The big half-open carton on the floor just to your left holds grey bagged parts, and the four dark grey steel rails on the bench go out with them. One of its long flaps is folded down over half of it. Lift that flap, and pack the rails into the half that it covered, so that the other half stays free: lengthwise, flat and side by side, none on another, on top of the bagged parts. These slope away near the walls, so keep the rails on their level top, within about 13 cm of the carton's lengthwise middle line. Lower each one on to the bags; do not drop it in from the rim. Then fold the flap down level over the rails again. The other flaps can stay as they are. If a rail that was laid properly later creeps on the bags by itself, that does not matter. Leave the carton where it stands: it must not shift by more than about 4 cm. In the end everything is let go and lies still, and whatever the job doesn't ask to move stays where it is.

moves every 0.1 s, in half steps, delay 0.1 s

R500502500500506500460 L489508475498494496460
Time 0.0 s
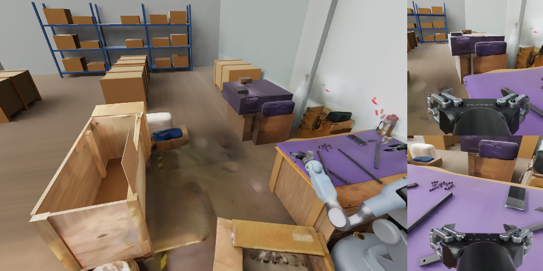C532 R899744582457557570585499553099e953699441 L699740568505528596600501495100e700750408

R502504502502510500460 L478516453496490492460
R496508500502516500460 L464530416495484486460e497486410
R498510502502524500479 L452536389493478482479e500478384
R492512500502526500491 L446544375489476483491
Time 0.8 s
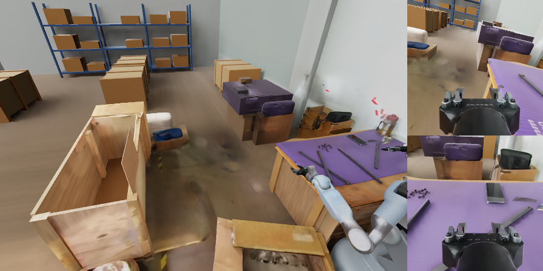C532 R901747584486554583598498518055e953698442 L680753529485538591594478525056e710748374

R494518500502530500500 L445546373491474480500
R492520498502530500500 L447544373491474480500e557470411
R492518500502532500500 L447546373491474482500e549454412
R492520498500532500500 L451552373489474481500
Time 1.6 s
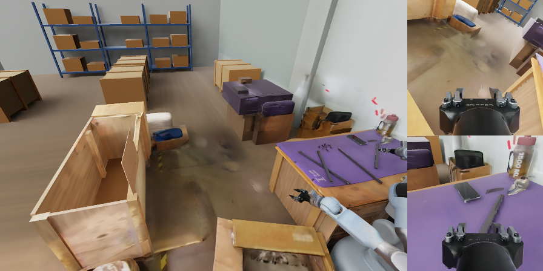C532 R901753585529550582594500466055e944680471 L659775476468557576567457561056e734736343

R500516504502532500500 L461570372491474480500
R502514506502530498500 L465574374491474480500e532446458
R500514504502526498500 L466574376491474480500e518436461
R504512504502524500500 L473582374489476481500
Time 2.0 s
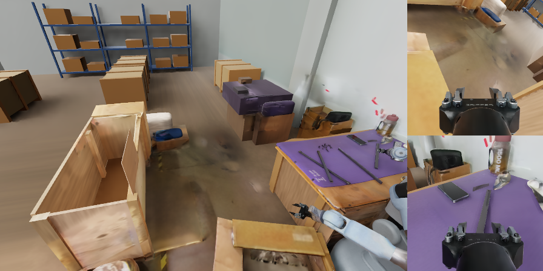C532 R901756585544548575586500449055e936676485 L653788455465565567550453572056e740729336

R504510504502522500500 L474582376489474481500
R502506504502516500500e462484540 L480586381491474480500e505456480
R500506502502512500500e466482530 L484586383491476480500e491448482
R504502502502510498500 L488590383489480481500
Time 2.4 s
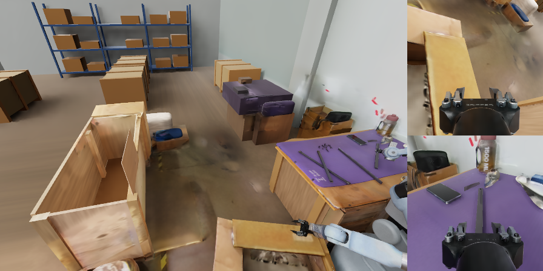C532 R901757586554547570579502438055e928674493 L648807428463574556528452583056e743721332

R504502502500508498500 L488586391491480482500
R504504500 L493572411495482484500e484474495
L494558428497484488500e476468497
Re490486505 L499542448494490492500
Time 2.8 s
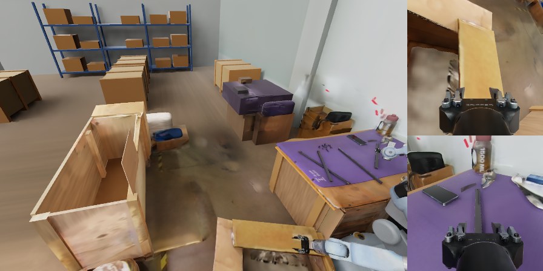C532 R901758586556547568577501436055e926672496 L646819413465579550514452586056e741717331

Re488482505 L498532462496494496500
R500496502 L499514484e486486499
L498506494e486486499
hold
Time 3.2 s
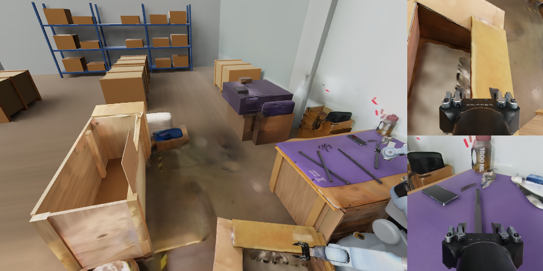C532 R901758586556547568577501436055e925671496 L646822409465580548511453588056e739715331

hold
hold
hold
hold
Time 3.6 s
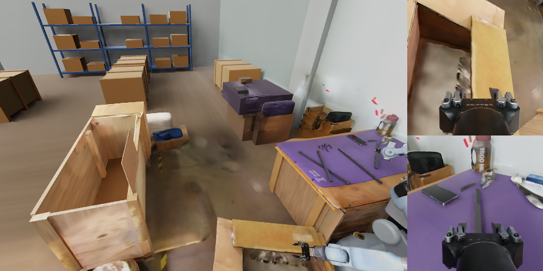C532 R901758586556547568577501436055e924671496 L646823408465581548511453588056e738715331

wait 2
R506524506 L501522510508500496500
R511548513 L501542518518500495500
R515568511 L503580526532500494500
R514572509 L502604530542502492500e465586550
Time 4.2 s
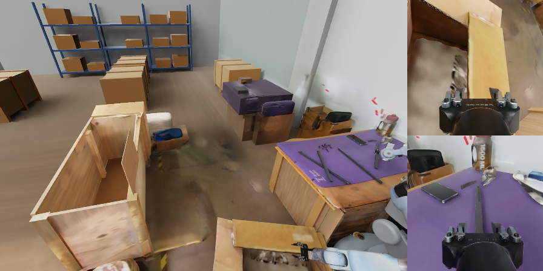C532 R903765588556547568577502436055e923673498 L646830413467573560511440580056e736722336

R510556505 L502620532543500488500e454602570
R506540500 L498620532539500490500
R502518502 L502600542526498493500
R500508500 L502584546514498495500
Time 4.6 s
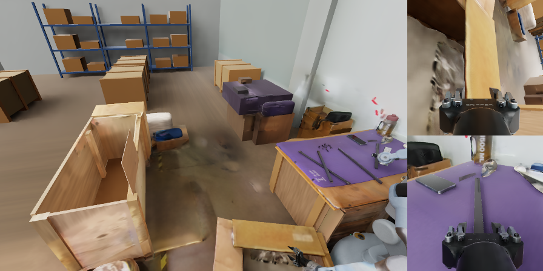C532 R904774589556547568577501436055e921677501 L648853422472555579508420559056e729741349

L501540554504500498500
L501514550496500500500
L502452542488500503500
L504408530482502505500
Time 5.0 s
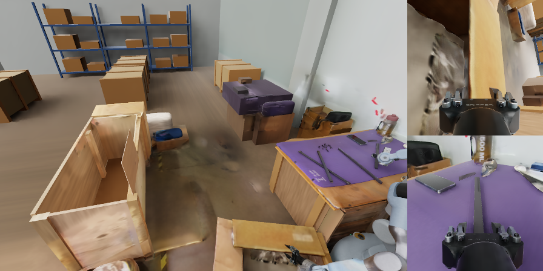C532 R904774589556547568577501436055e921678501 L648853429471561574507424565056e728741350

Re506512496 L506382538480504507500e500406428
Re506514496 L507382552480504507500e491414447
L512388569480508507500
L514390581482506507500
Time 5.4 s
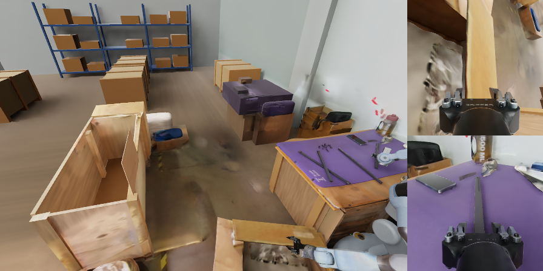C532 R904774589556547568577501436055e922679501 L648835435470571564510436576056e728729342

L515400593482506507500
L517408599482506507500
L517420605482506507500
L516430609482506507500
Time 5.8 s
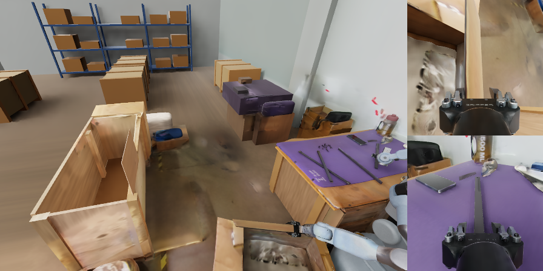C532 R904774589556547568577501436055e922679501 L650817453467580550514452587056e719725346

L518442619482506507500
L520454621482506507500e420526582
L520470621482506507500e415524600
L518480619482504507500
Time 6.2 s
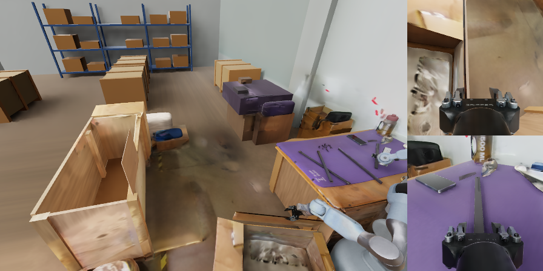C532 R904774589556547568577501436055e922680501 L652811472464585539517465592056e705726358

Re506510496 L515490603484504507500
Re506512496 L513498587486504505500
L509502561490504503500
L504500544494502502500
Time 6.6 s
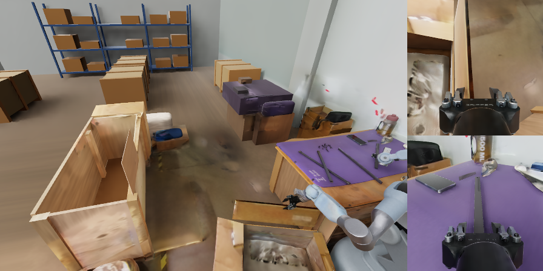C532 R904774589556547568577501436055e923680500 L655810489462587530521476595056e692727377

L501500520
L499496510
L500496504
L500498504
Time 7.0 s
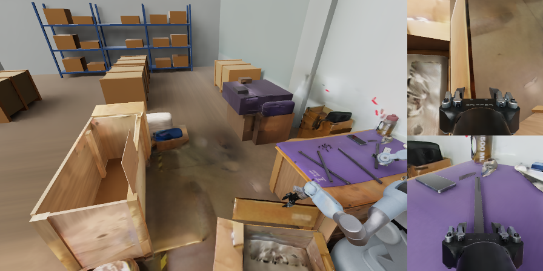C532 R904774589556547568577501436055e923680500 L655810491462588529520477595056e691728381

hold
hold
hold
hold
R500500502500502500460 L500482500
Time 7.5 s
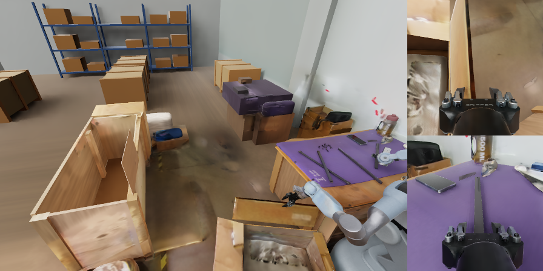C532 R904774589556547568577501436050e923681500 L655810491462588529520477595056e691727381

R500500502500502500460 L500466500
R500500502500500500460 L502438506
R500500500500500500473 L506422508500504500500
R500498500500500500480 L513412529504510500500
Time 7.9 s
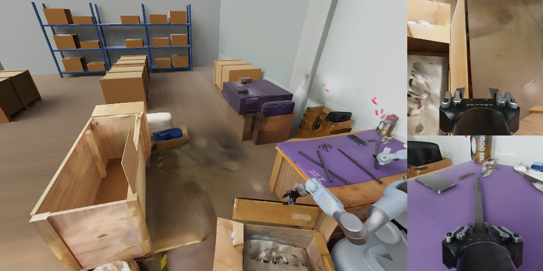C532 R904774589556547568577501436021e923680500 L656797493462588530521477595056e689723382

R500498500500500500480 L522412543504514498500
R500472500500500500480 L531422562504518498500
R500448500 L532426576508522498500
R474412501504496500490 L538438578506524496500
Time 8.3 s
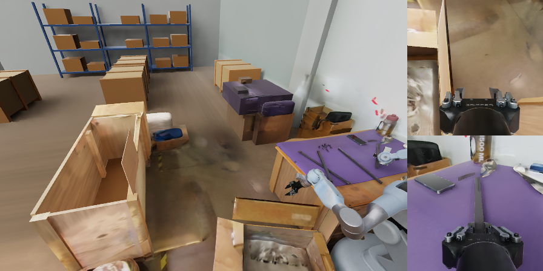C532 R904770589557547567576500436021e923678499 L661784503468587536531474591056e685718386

R450392497504490500490 L538440578506522496500e474460547
R404414495504480498490 L536438580508522498500e481476549
R376448488504474498490 L538440578508522498500
R359482481502470498490 L544442578506522496500
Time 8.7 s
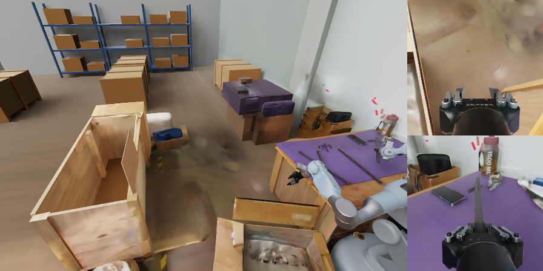C532 R885754586548545575584500447021e920671500 L670771521477586545547469583056e682716397

R363488483502470496490 L548440579506522496500
R361492481502470496490e426472542 L550438579508520498500
R361494479502470496490e420470542 L550440577508520498500e499508564
R363492481504470496490 L554442577508522498500e497496564
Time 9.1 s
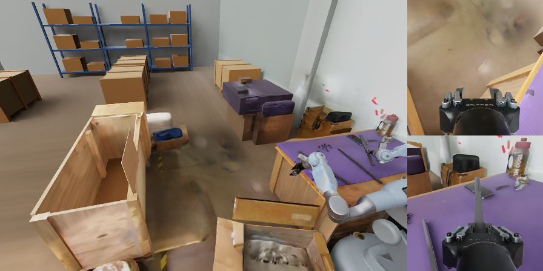C532 R861753583534544583593498463021e909668507 L679761534485585551556465575056e683722409

R365492483504470496490 L552442573508520500500
R363494481502470496490 L562448571508520500500
R363494481502472496490 L564448569508520500500e503492566
R363494481502472496490e413488523 L567448566508518500500e501478562
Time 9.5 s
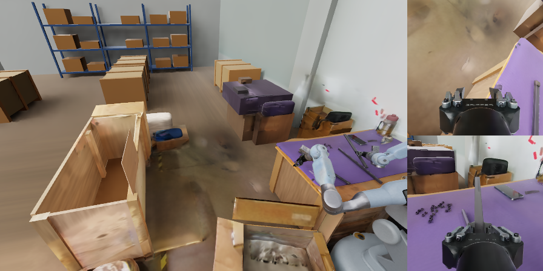C532 R830752578516541590599495485021e891665514 L693749550493581558567461563056e684723424

R363492483504472496490e413486519 L567448562506518502500
R365488485504472498490 L577456560506518502500
R363490485504472498490 L579456558508518504500e509482563
R365492483502472496490 L581460552508516506500e507472554
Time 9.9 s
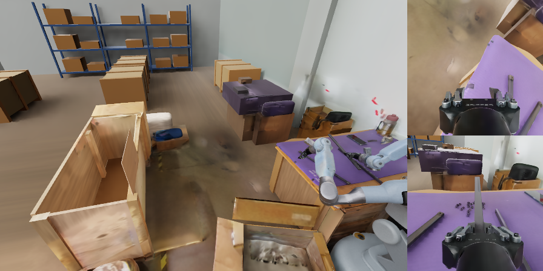C532 R802752574498540592600492506021e875665517 L708740562499578562575460552056e686721437

R363492481502470496490 L582462548508514506500
R367490483504472498490 L592468543508514506500
R367492483504474498490 L594472537508512508500e517478555
R371492485502474498490 L601476529507510510500e515470553
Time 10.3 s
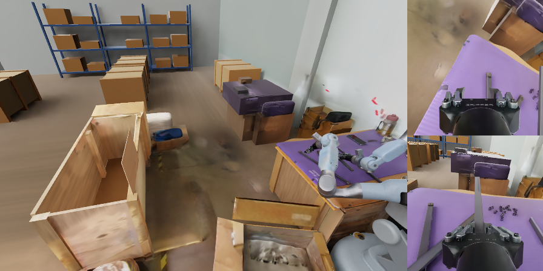C532 R775751569480539590596489526021e862666518 L726734571500575566581461544056e690718448

R378490488502476498490 L599478525507510512500
R406490493502482498490 L597498525501510516500
R424492494502486500490e480532505 L587516529495506522500e538472576
R446494497502490500490e494536508 L554538531487504523500e536458572
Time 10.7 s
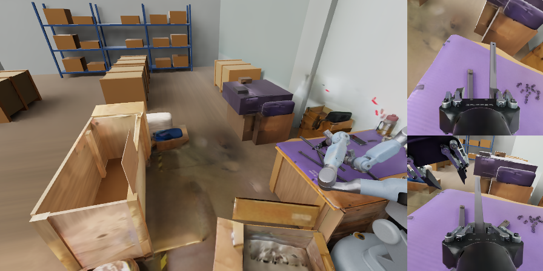C532 R756750567469538587591487538021e854669518 L744734576494575566588472540056e696714460

R458498496500492500490 L516550533483502527500
R476496499 L495554524487498519500
R490494501 L501550512491498510500e509474518
R498496502e512524507 L496536504496498504500e494466504
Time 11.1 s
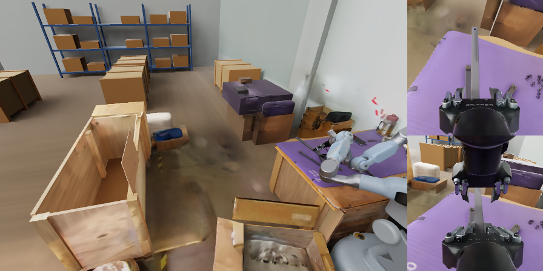C532 R753750566467539586590487541021e853672519 L746743580486579560590485542056e700710468

R498494502e514528509 L494522502
L496512500
R498496502 L500506500e498490500
L500504500e498490500
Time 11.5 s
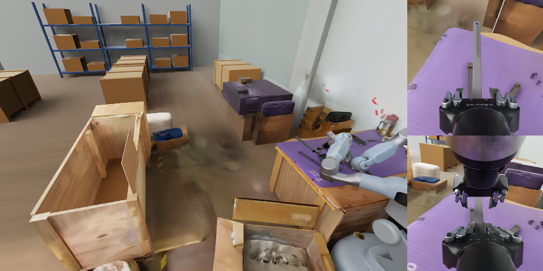C532 R752750566467538586590487541021e854675519 L745746581485579559590486542056e699706468

hold
hold
hold
hold
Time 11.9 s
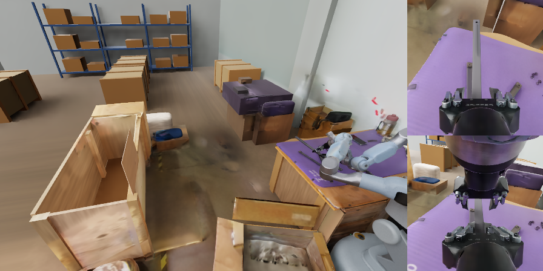C532 R752750566467538586590487541021e855675519 L745746581484579559590486542056e699705468

hold
hold
L500500498500500502460
L498498498500498502460
L500498500500500500460
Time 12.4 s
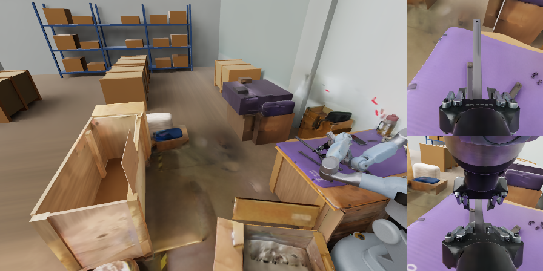C532 R752750566466538586590487541021e855675519 L745746580484579559589486543024e699705468

L502496500500500500473e496482500
L500498500500500500480e496482500
L500498500500500502480
L502498500500500500480
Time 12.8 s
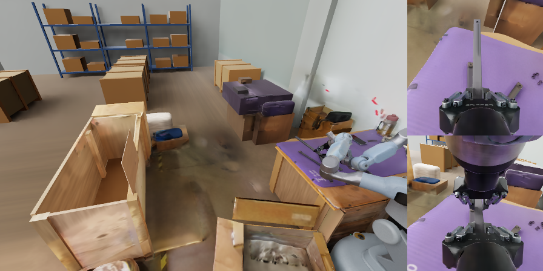C532 R752749566466538586590487541021e855675519 L745746581484579559589487543021e699703468

hold
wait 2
R502502500500500500535
R502500500500500500535
R507482480500500500530
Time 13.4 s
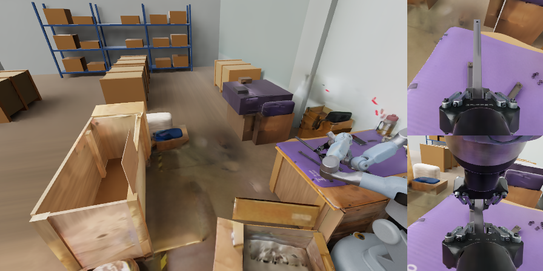C532 R752750567467538586590487541042e856675519 L745746580484579559589487543021e698702468

R510464458500500500512e514490501 Le492466498
R543458440498502502500e536482500 L477498485e475462479
R578464432496504504500 L448494467500496502490
R609492450494508504500 L419500442498490498490
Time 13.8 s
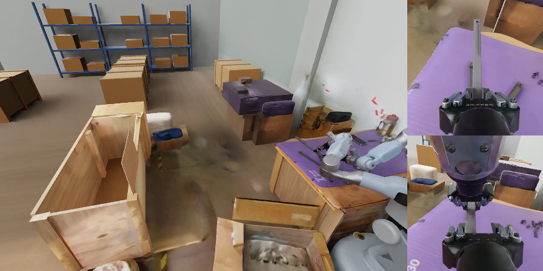C532 R765742558470538587593489536054e864671519 L738745576483579558589487544021e693698461

R622518466494510504500 L406502425498490496490
R635532481494512504500e581474488 L390502414498488494490e436482388
R633532479492512504500e579466482 L392502412498490494490e444480383
R633528483494512504500 L392498414498490496490
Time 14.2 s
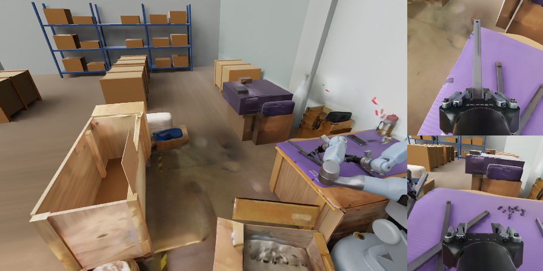C532 R789746555477541588596493528054e880668517 L718745561481580556585485551021e684697444

R633532483494512504500 L392500414498490494490
R635534481492512504500 L394502412498488494490
R633532481492512504500e608498460 L393508410496486496490
R627530483492512504500e607502452 L399516411496486496490
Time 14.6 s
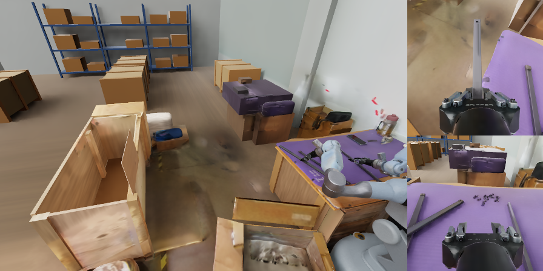C532 R820752553485544588598498518054e903667509 L693745541478582553579484559021e678694417

R621528482492512504500 L399520409496486496490
R599522485494510504500 L401530403496484498490
R581518486496508502500 L405536401496482498490
R555512491496506502500 L411548399494480500490
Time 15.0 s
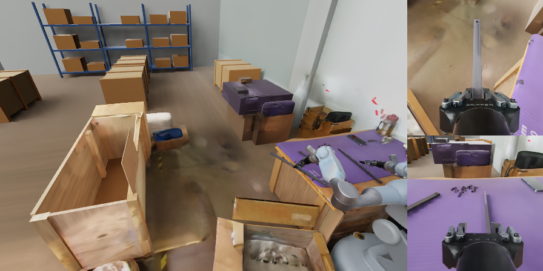C532 R840757551491547588599500510054e920669500 L672750522472583548572485568021e678691397

R536510492e546520466 L415554399492476502490
R514504495e527520481 L425568398492476502490
R502504494 L429574398492476504490
R494500496 L437586395490472503490
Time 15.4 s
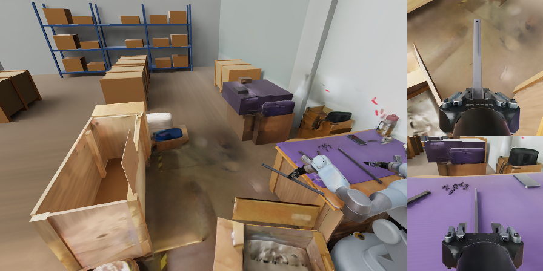C532 R843757551492548587600501509054e926671495 L656760504462584540561490579021e681689385

R496500496 L447594397492472506490
R496502496 L459604398490472507490
R496500496 L467610396488470507490e500482504
R496500498 L479616403487470509490e491490526
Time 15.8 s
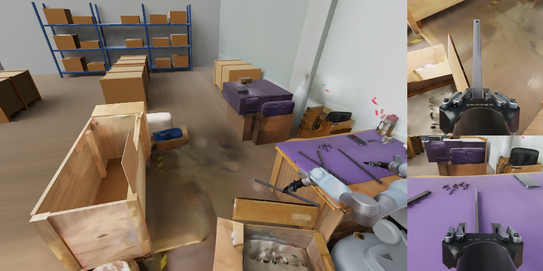C532 R843757551491548587600501509054e926671495 L645780482448582524541500591021e682687383

L483622405487470511490
L491628407485470509490
Re504512498 L493628409485470509490
Re504512498 L494628420490476507490
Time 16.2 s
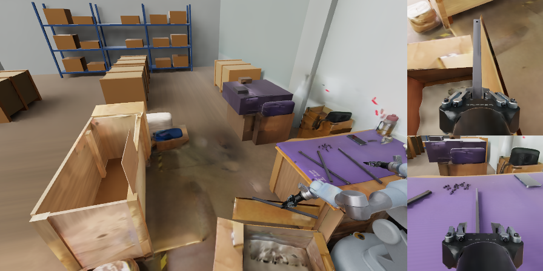C532 R843757551491548587600501510054e926671495 L643804467438579506521509597021e679691392

L494630426492478506490
L492630431492482504490
L493630442494486502490
L491628449498488498490
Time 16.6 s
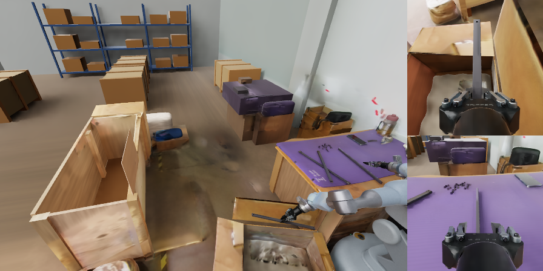C532 R843757551491548587600501510054e926672495 L643830456438578497510512599021e678702404

L490628453500492496490
L488624461502494496490e515576525
L490624463502496494490e519582515
L491624472504500492490
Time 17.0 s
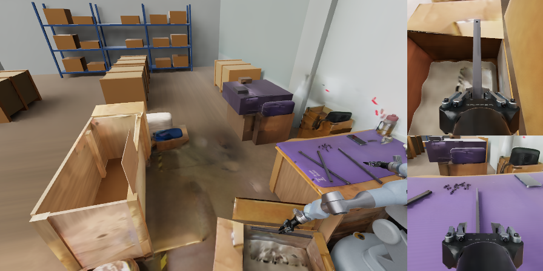C532 R843757551491548587600501510054e926672495 L643852452442581498508508599021e680715410

L489622477506502492490
L487618483509502490490
L485612485509504490490
L483590487504502496490e540576494
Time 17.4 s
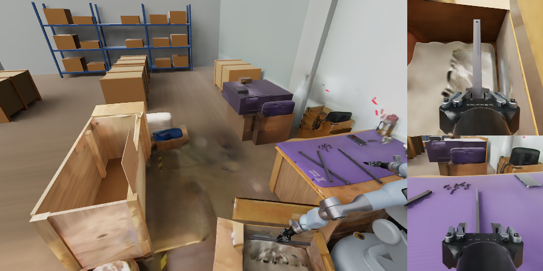C532 R843757551491548587600501510054e927672495 L644879452450586506513501599021e687732413

L483572487502500500490e542572492
L486556493
L486544493
L486532501
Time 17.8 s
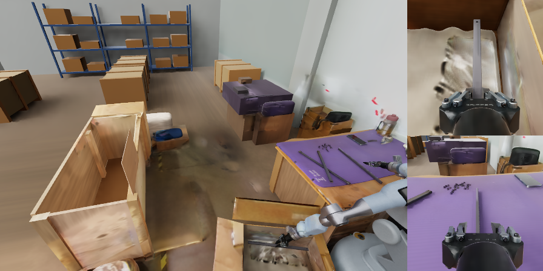C532 R843757551491548587600501510054e927672495 L644890451450587506512500599021e694742414

L488528499
L488514497e516520499
L488502495e506508492
L490498495
